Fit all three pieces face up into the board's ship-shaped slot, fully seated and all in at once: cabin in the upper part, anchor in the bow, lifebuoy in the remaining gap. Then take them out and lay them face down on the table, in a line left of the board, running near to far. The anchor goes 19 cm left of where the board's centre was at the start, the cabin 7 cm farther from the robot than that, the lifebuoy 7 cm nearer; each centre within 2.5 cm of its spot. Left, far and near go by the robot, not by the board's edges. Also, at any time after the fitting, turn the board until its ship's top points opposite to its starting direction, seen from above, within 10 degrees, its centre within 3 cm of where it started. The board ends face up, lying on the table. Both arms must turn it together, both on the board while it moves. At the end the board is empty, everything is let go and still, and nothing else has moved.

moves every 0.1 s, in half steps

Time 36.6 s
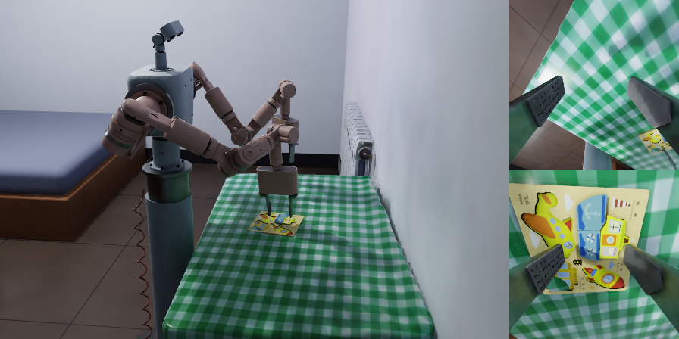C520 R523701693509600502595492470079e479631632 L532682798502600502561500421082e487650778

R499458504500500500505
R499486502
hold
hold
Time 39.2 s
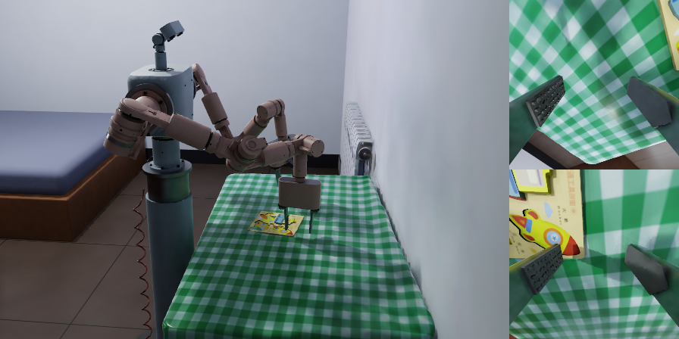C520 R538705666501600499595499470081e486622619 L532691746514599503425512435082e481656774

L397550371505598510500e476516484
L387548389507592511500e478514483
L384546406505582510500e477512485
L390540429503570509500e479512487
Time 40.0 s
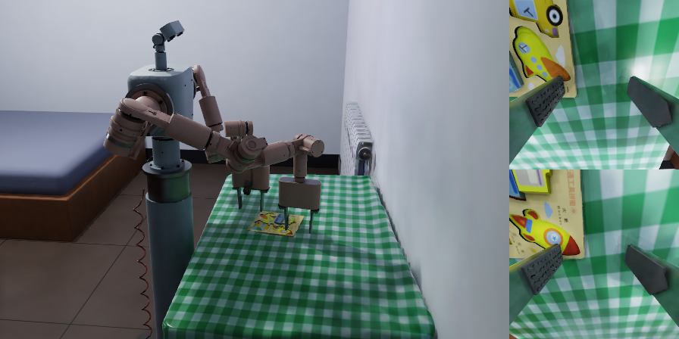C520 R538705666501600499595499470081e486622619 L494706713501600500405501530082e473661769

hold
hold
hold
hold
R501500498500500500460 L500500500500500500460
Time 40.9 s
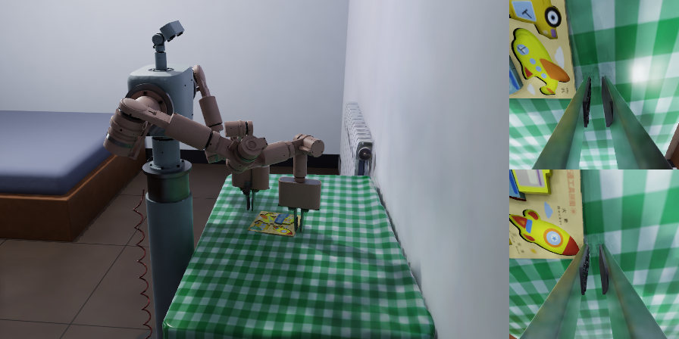C520 R538705666501600499595499470006e486622619 L494706713501600500405501530006e473661768

R500500500500500500488 L500500500500500500488
hold
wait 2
R500506500 L502506499
R500510500 L504512499
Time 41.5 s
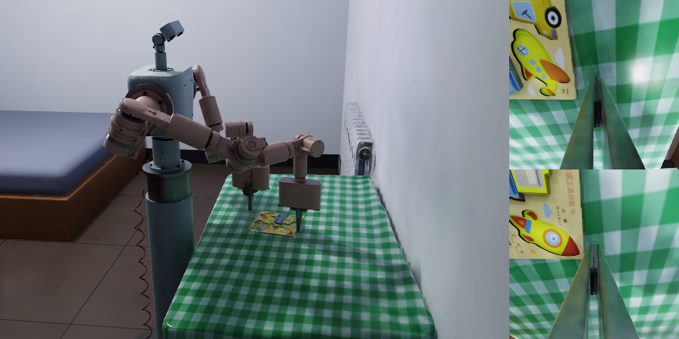C520 R539706666501600500595499469000e486623619 L494707713501600500405501531000e473661768

R500512500 L504512499
R502510501 L504512499498498499500
R502510501 L504510499
R500506500 L504508501
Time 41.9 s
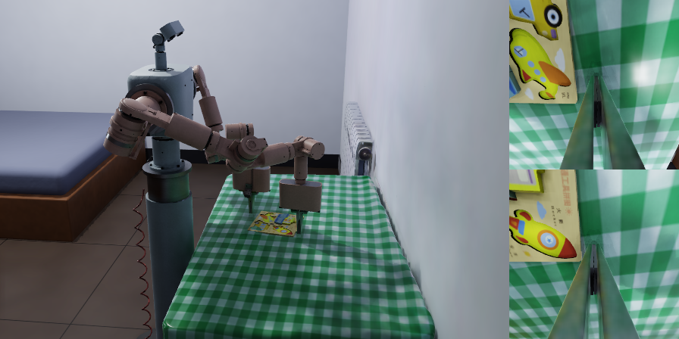C520 R539707666501600500595498469000e485623620 L495709712501600499405502530000e473661769

R499506498 L504506501
R501506496 L506506502
R501506498 L506504502
R499504498 L506504502
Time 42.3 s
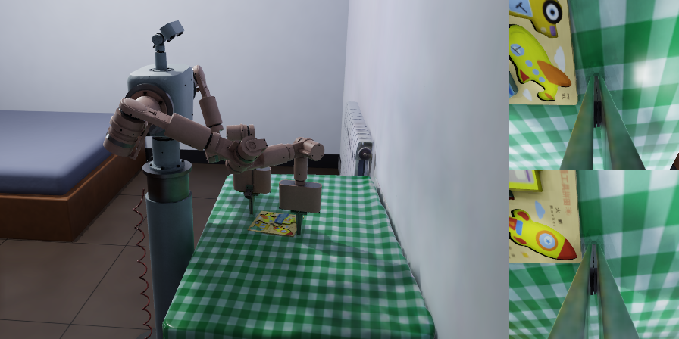C520 R539708666501600500595499470000e485623620 L496710713501600499405501530000e473661770

R499504496 L505504504
R501504496 L505504504
R499504498 L506502502
L504500501
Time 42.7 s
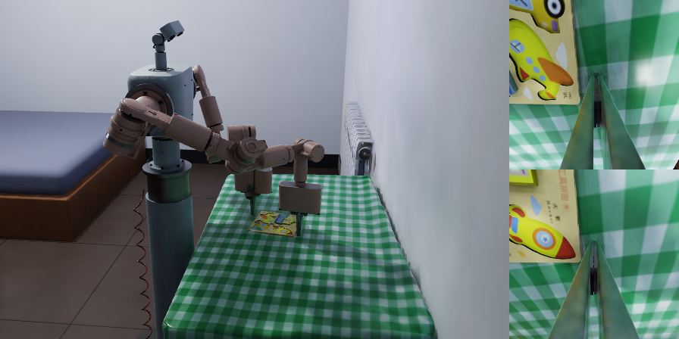C520 R539709665501600500595499470000e485624619 L497711713501600499405502530000e473661771

R498502499 L504500501e495502496
R498502499 L505500504
R498502499 L505500504
hold
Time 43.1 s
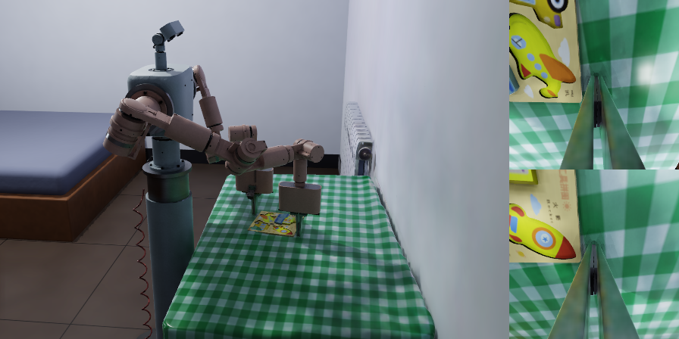C520 R539710665502600500595498470000e485624619 L498711714501600499405502530000e473662771

R498502499 L503500503
L503500503
R496500499 L504500501
L506500502
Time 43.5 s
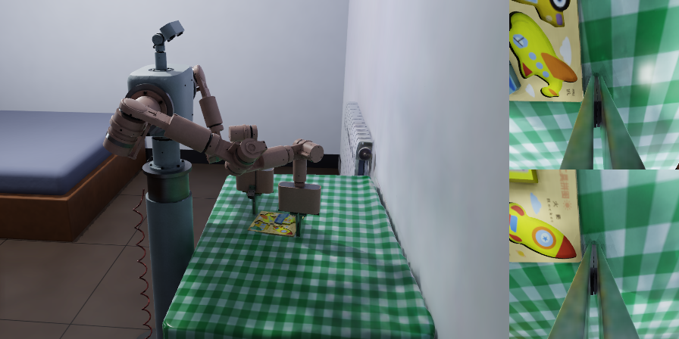C520 R538710665502600500595498470000e485625619 L498711714502600499405502530000e473661771

R498502499 L503500503
hold
hold
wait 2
R494502498500502500500 L505502504
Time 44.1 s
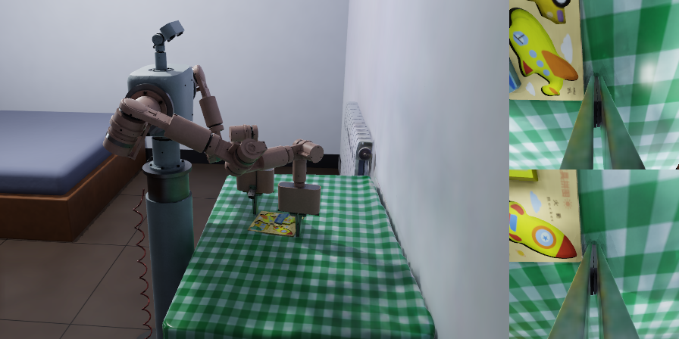C520 R538710665502600499595498470000e485625618 L499711714502600500405502530000e474661771

R489504497 L512504508502500499500
R489504495 L512502508
R491502495 L511500505
R484500491 L516500509
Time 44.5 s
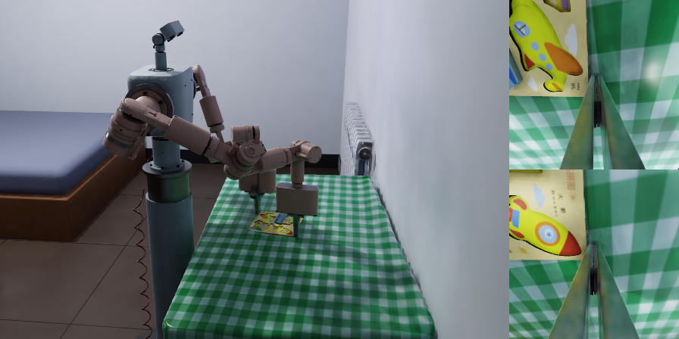C520 R536710664502600500595498469000e484627615 L501711716502600501405502530000e475661772

R477500487 L523500513
R476502484 L524500516
R479502485 L519498512
R479502487 L520498510
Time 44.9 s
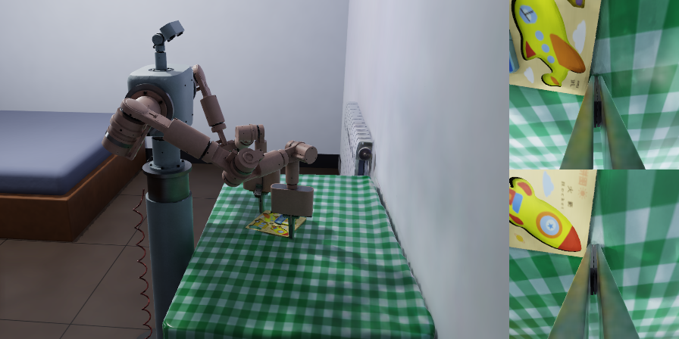C520 R531710661502600500595498469000e483631610 L506711718502600501405502530000e477660774

R476500491 L524500511
R476500491 L524500509
R478502491 L520500508
R479502494 L519498506
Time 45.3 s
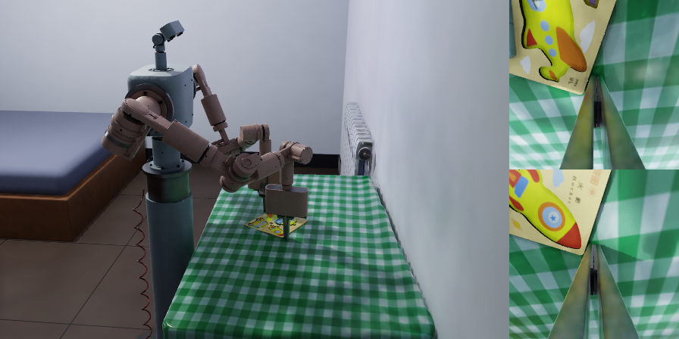C520 R526710660502600500595498469000e482633606 L510711720502600501405502530000e479659775

R480502496 L519498506
R482502497 L520498504
R484500497 L518500503
R487500496 L514500502e515490511
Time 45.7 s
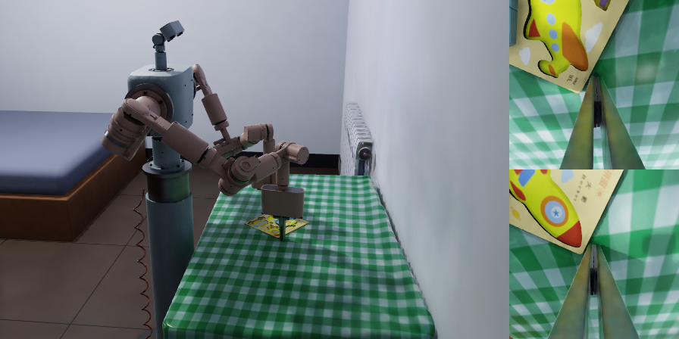C520 R523710659502600499595498469000e481635604 L513711721502600501405502530000e481657776

R486500498 L512500502e515490511
R490500499 L511498503
R492502500 L510498501
R492502500 L509500498
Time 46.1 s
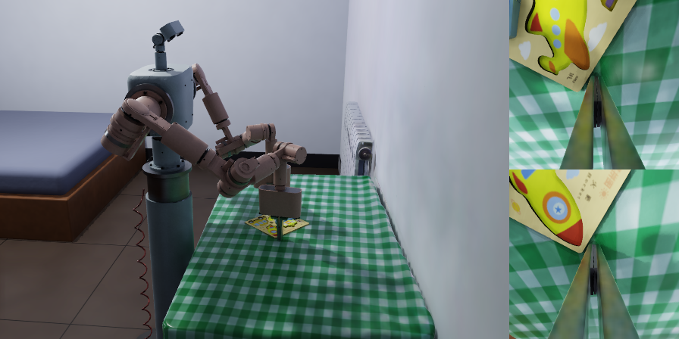C520 R521710659502600499595498469000e480636602 L516711722502600501405502530000e483656777

R490500499 L509500498
R492500500 L507498498
R492500500 L507498498
R492500500 L506500500
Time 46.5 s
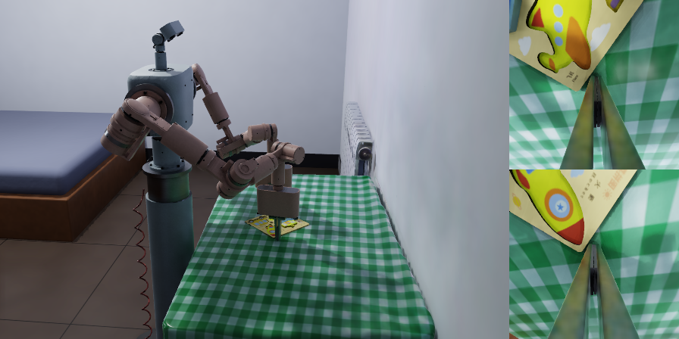C520 R519710659502600499595498469000e480636602 L517711722502600501405502530000e484655777

R494500500 L506500500
R496502501 L504498499
R496502501 L504498499
R494500500 L504500499
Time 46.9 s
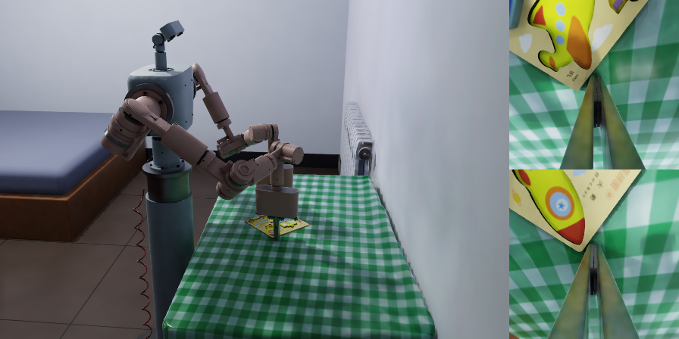C520 R518710659502600499595498469000e479637601 L518711722502600501405502530000e485654777

R494500500 L505500497e510492507
R496500501 L505498497e510492507
R496500501 L506498500
R496500501 L506500500
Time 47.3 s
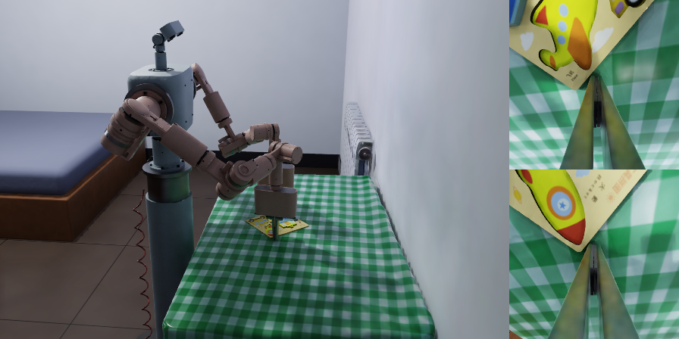C520 R517710659502600499595498469000e479637601 L519711721502600501404502530000e486653778

R496500501 L504500499
R494500500 L504498499
R494500500 L504498499
hold
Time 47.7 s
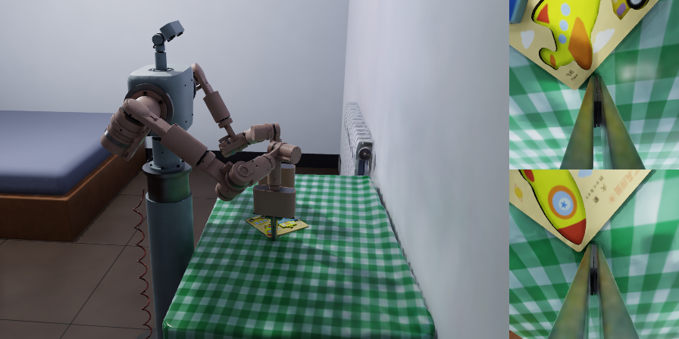C520 R516710659502600499595498469000e479638601 L520711721502600501405502530000e487653778

hold
hold
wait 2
R489500503 L511500497498502501500
R475502505 L525500495
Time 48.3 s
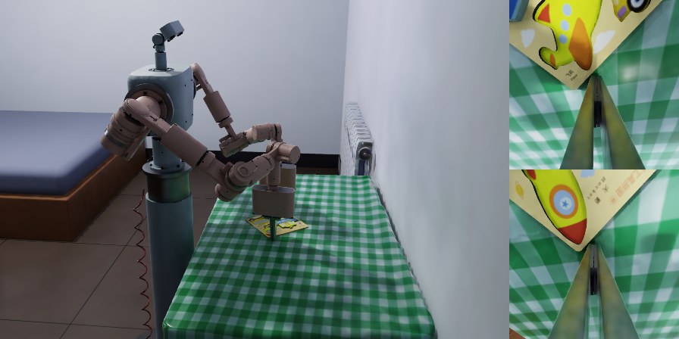C520 R514710659502600499595498469000e478638600 L521711721501600500405501531000e487652778

R471502506 L531500495
R482502505 L520498498
R483500507502498499500 L516498494
R478498512 L521500492
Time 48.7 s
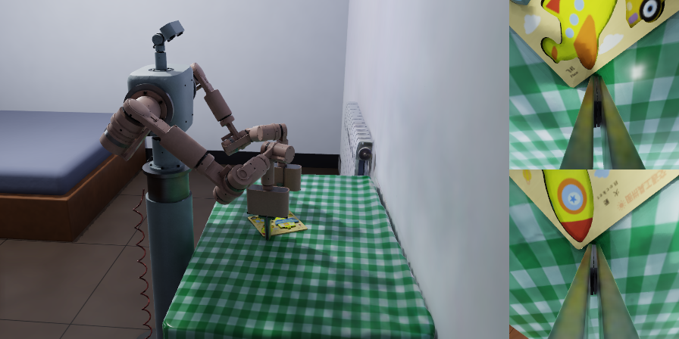C520 R510710661502600500595498469000e477640600 L526711720501600500405501530000e490649777

R475500513 L526498491
R479500513 L521498492e517480499
R479500515 L520498489e518478497
R476500516 L524498489
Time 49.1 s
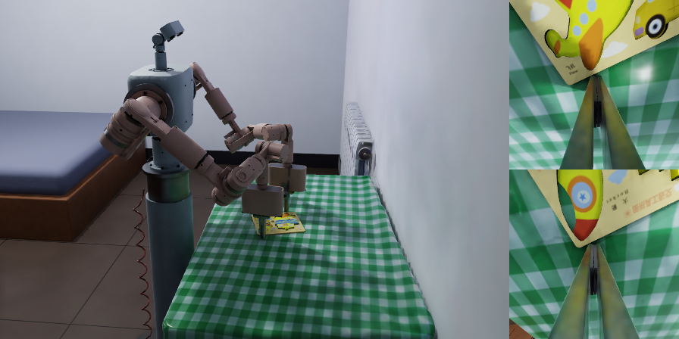C520 R505711663502600500595498469000e476642600 L531711718501600500405501530000e493645775

R476500518 L525498487
R481500513 L518498489
R483500514 L517498486
R480502517 L520498483
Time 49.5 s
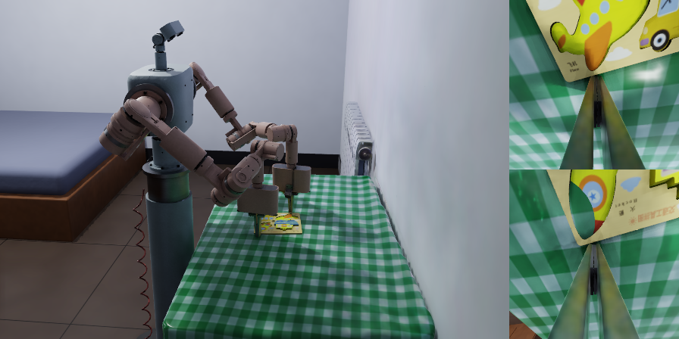C520 R501711666502600500595498469000e475643602 L534711716501600500405501530000e494642773

R479500521 L520498481
R482500518 L515498484e513474491
R486500519 L515498484e514472489
R483500520 L518498481
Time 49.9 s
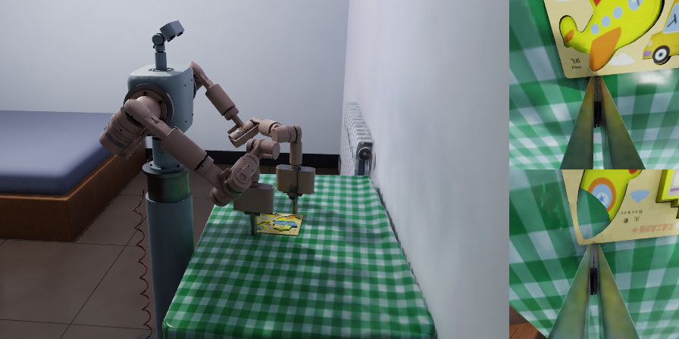C520 R497711670502600500595498469000e474644605 L539711712501600500405501530000e497636769

R482500524 L519496479
R487500517 L513496483
R498496499 L502496501
R508490488 L493496515
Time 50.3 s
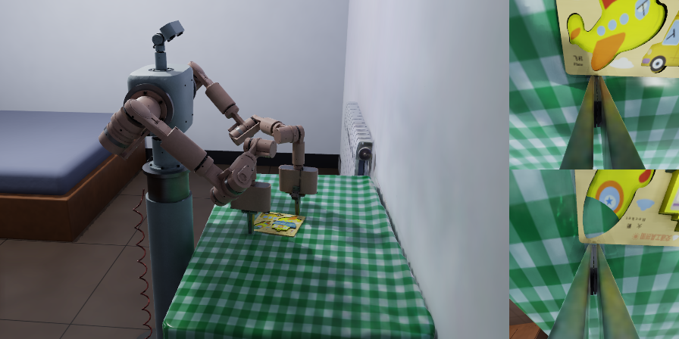C520 R495711672502600500595498470000e474644607 L540710710502600500405502531000e497633766

R508492488 L494496513
R506456487 L495458515
R507420485 L495416515
R507444492 L500442508
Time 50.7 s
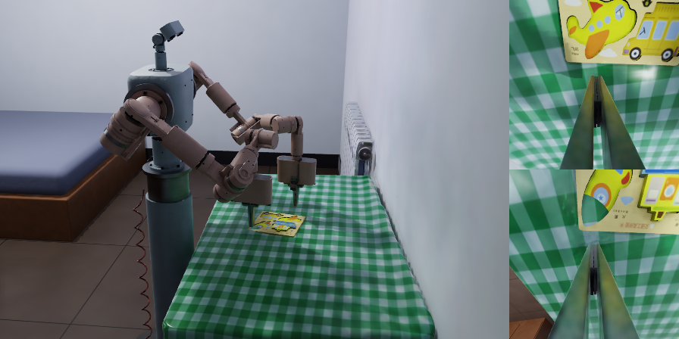C520 R496701669502600501595499470000e477641605 L539700713501600500405502531000e499632770

R504484499 L504484501e508488507
Le505492504
hold
hold
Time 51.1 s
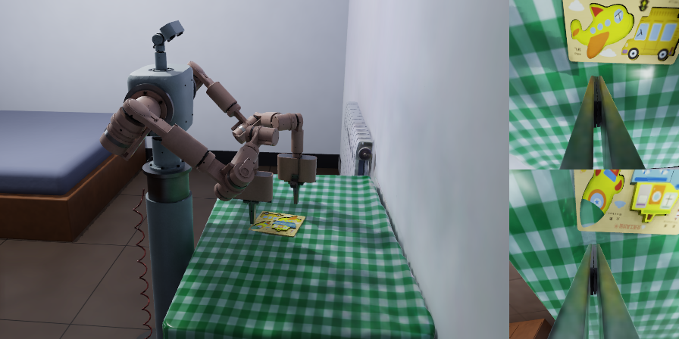C520 R497699669502600501595498470000e478640606 L539699713501600499405501531000e500631770

hold
R508500502e503498505
R530500505500502500500e505492510
R556502509e510484516
R578504511501504498500e515478521
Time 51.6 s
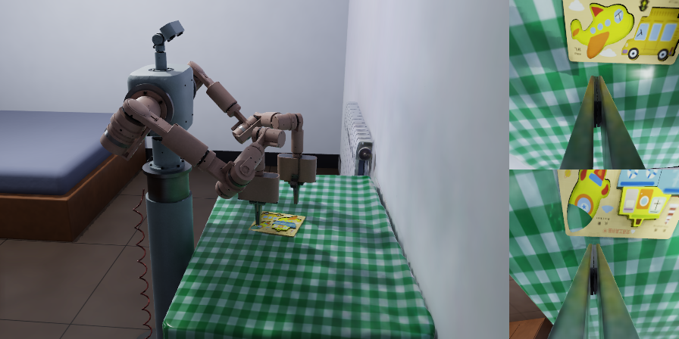C520 R504701670501600500595499469000e479638608 L539699713501600499405501531000e500631770

R592504507501506498500e518472524
R600504501e519468527
R599506497e519466529
R593510490e517464528
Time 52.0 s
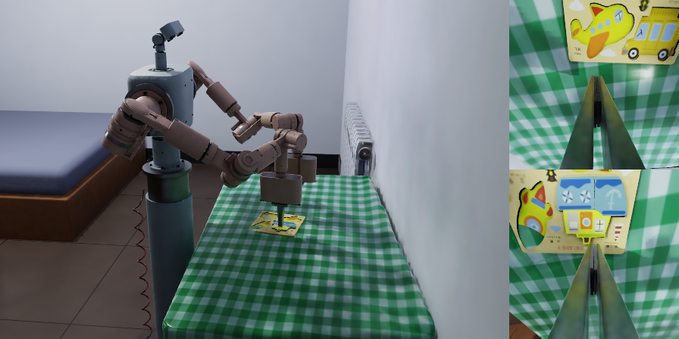C520 R525703670502600500595498467000e482631614 L539699713501600499405501531000e500631770

R581510483e515466526
R567510479e511470524
R552512480498502501500e510472524
R534510483e509476519
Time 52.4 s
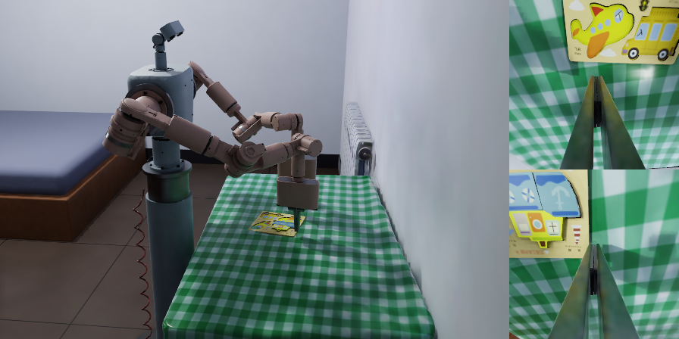C520 R537705665501600500594498467000e485625618 L539699713501600499405501531000e500631770

R519504491e505486510
R507500496e501496504
hold
hold
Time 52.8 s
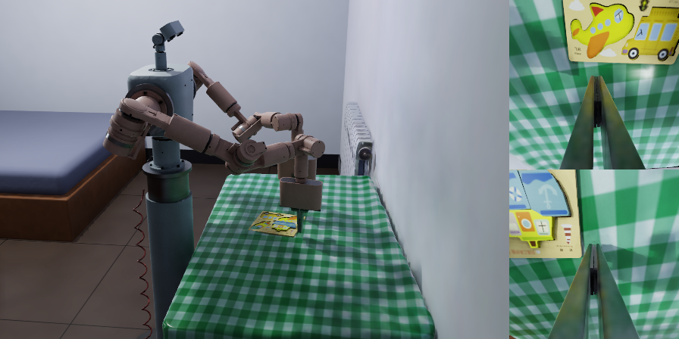C520 R539705664502600499594498466000e485624619 L539699713501600499405501531000e500631770

hold
hold
L489504501e496508499
L465514500504502501500e484528497
L430526496506506502500e468550495
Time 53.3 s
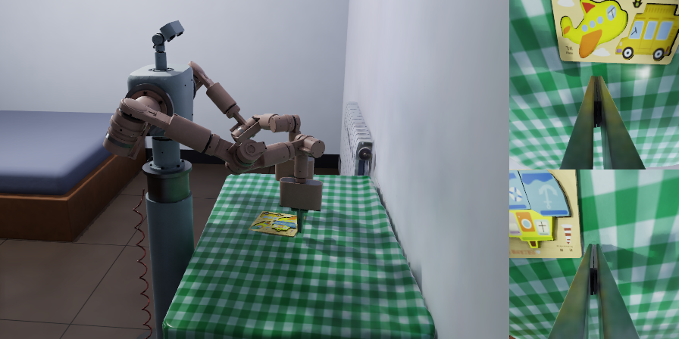C520 R539705664502600499594498466000e485624619 L535701714501600502405501531000e497635770

L402532493504506499500e453570496
L383532494502506499500e438584498
L376526496e428584495
L377518498e426576494
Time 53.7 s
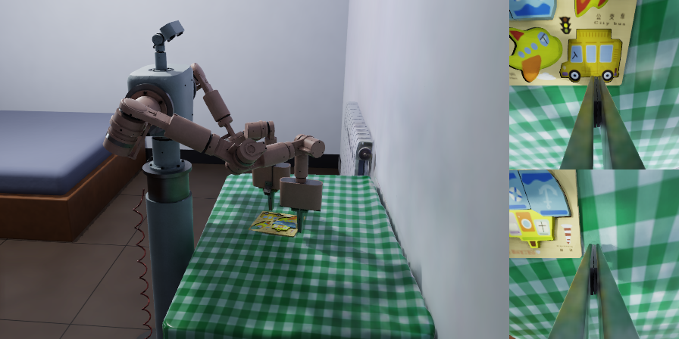C520 R539705664502600499594498466000e485624619 L512706713502600503406501534000e486650770

L391508500495500503500e430564496
L412502501493498502500e440550499
L445500502e463530499
L477502501e486510498
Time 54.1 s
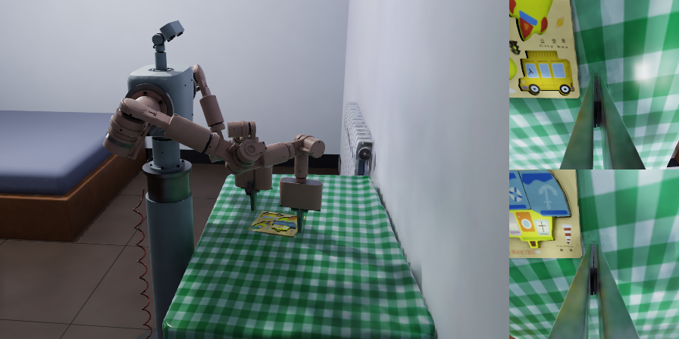C520 R539705664502600499594498466000e485624619 L497707713501600501406501533000e476659769

L494502500
L500500500
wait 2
R498506501500498500500 L502506501
R497512503 L502510501
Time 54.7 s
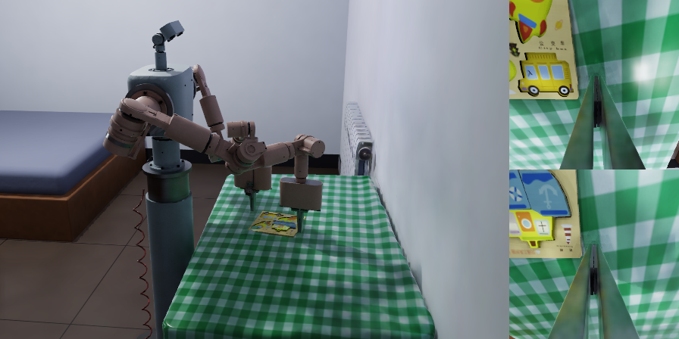C520 R540705665502600500594498467000e485624619 L496707713501600500406501533000e475660769

R497512503 L502512501
R497512503499498502500 L502512501499498502500
R497510503 L502512501
R498504501 L502506501
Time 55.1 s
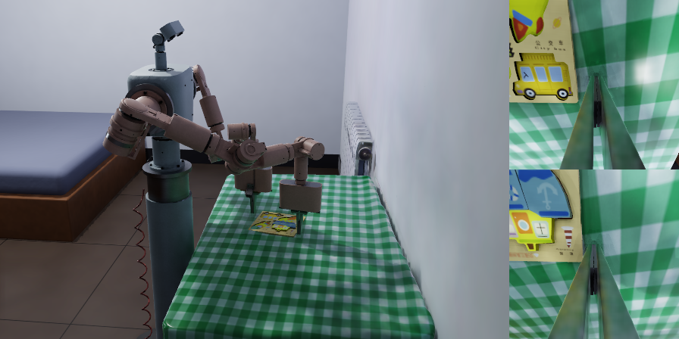C520 R539708665501600499595499468000e485624620 L497709713501600500405501532000e475660770

R499504498 L504504501
R499506496 L506504502
R499508496 L506504502
R501506496 L506504502
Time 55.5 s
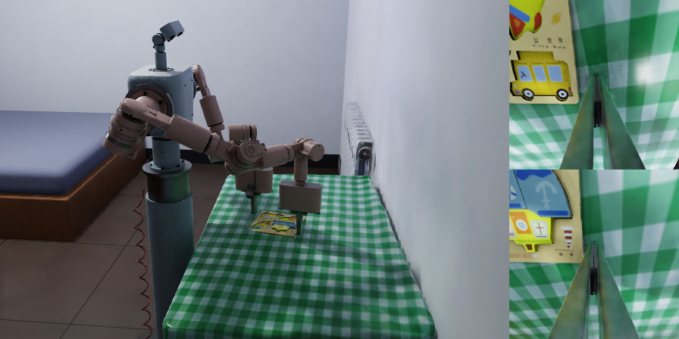C520 R539708665501600500595499468000e485625620 L497710713501600500405501532000e475660771

R501506496 L506504502
R499504496 L505504504e492504498
R499504498 L505502504e493504496
R499502498
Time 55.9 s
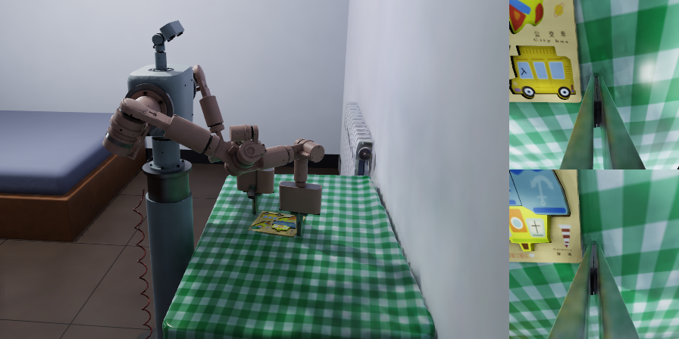C520 R539709665501600500595499468000e484625620 L499711714501600500405501532000e475661771

R498502499 L504500501
R498502499 L505500504
R496502499 L505500504
hold
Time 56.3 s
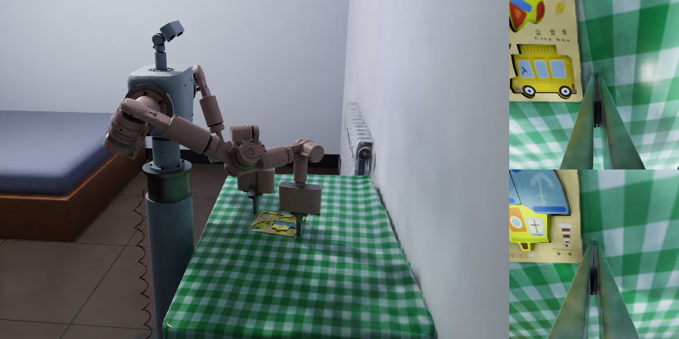C520 R539709665502600500595498469000e484626619 L499711714501600500405501532000e475661771

L504500501
R499502498 L504500501
R496502499 L504500501
L506500502
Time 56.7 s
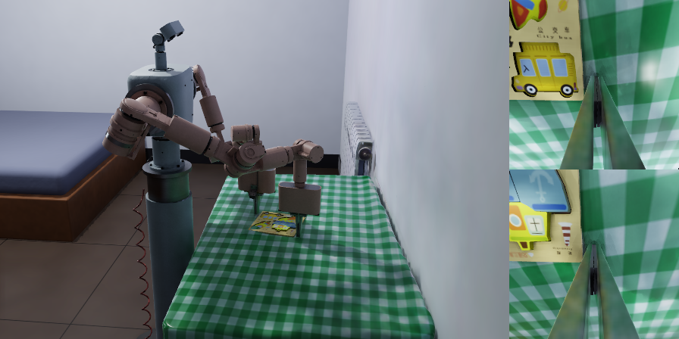C520 R538710664502600499595498468000e484626619 L500711714501600500405501532000e475660771

L505500504
hold
hold
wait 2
R495502496502504501500 L506502502501500498500
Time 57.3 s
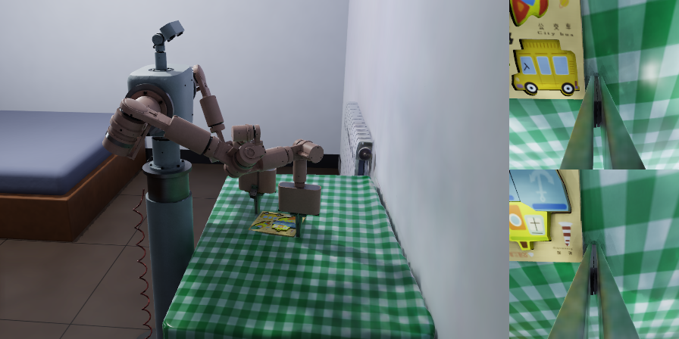C520 R538710664502600500595498468000e484627619 L501711715501600500405501532000e475660771

R491504495 L511504505
R489504495 L510504507
R489502497 L511502505
R484502491 L516500509
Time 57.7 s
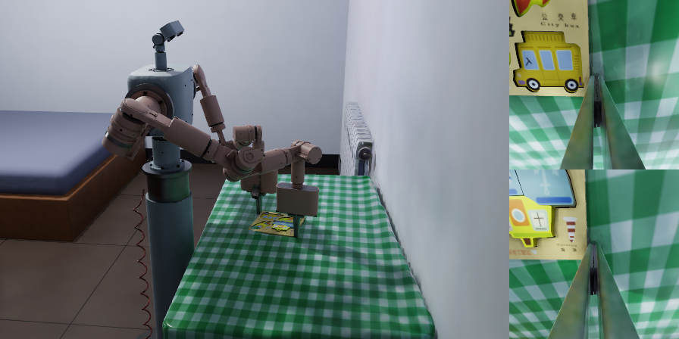C520 R536710663501600500594499467000e483629616 L503711716501600500405501532000e476660773

R477502487 L521500513
R474502484 L523500515
R481500488 L517498512
R480500492 L518500510
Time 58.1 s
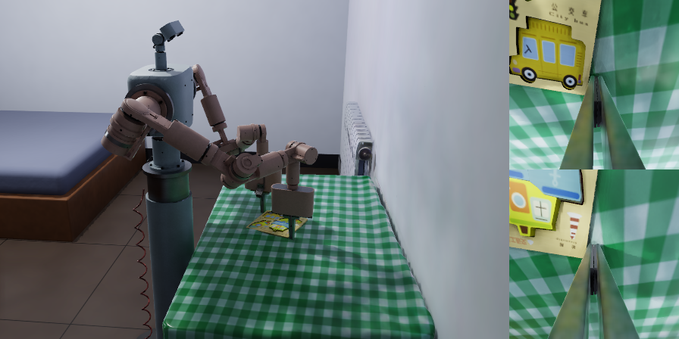C520 R531710661501600500594499467000e482633611 L507711718502600500405502532000e478659775

R475500492 L522500509
R476502491 L524498509
R480502492 L520498508
R481502494 L519500506
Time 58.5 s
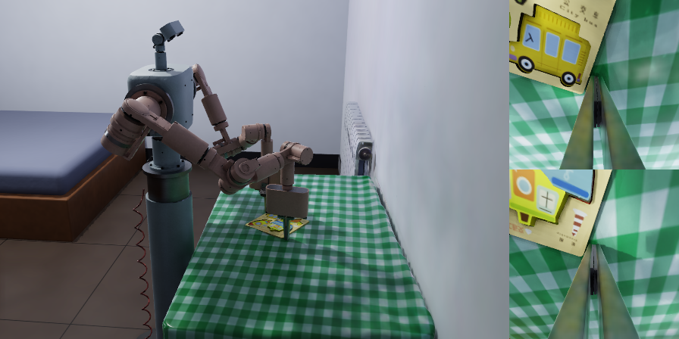C520 R527710659501600500594499467000e480636607 L511711720502600500405502532000e481658776

R482502497 L517500505
R482502497 L516500503
R484500497 L514500502
R486500498 L514500502
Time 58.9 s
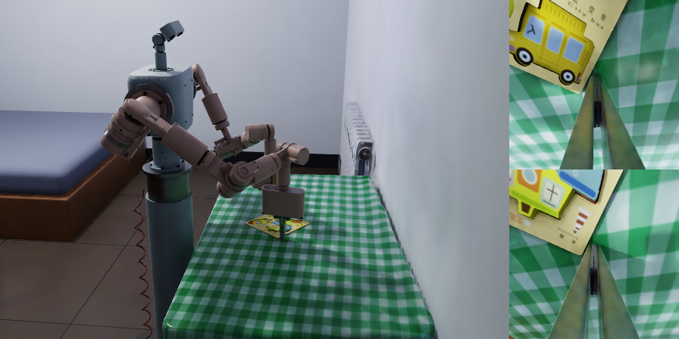C520 R523710659501600500594499467000e479637605 L514711721502600500405502532000e482657776

R488500498 L511500503
R490500499 L508498502
R490500499 L508498500e513490506
R490502499 L509500498e515490507
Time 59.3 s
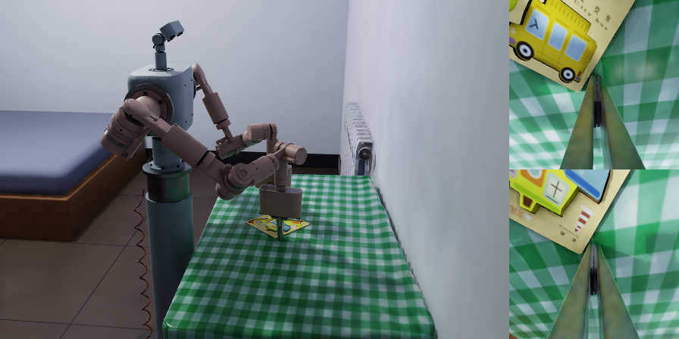C520 R521710659501600500594499467000e479638604 L516711721501600500405501532000e484655777

R491502502 L508500500
R491500502 L507498498
R494500500 L507498498
R494500500 L506500500
